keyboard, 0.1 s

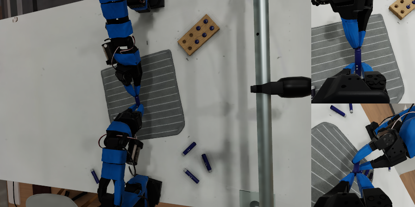R -272 550 -14, -3 50 -87, -50 -76 -42, 4. L -255 576 -52, 1 87 50, 100 0 -1, 12. Camera 665, -34 94 -7, 94 34 0

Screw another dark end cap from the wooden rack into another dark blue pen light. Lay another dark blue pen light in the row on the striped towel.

R> a1 f1 e2 l4 x4 L> x12
